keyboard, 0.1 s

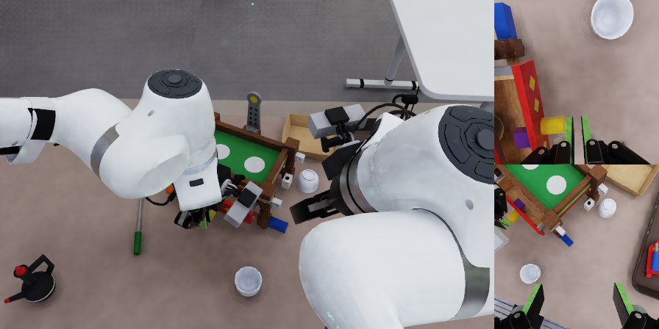R 130 522 333, -14 91 39, 94 0 35, 88. L -87 652 385, 0 100 0, -45 0 -89, 13. Camera 743, 0 78 63, 100 0 0

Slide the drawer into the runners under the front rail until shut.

R> x1
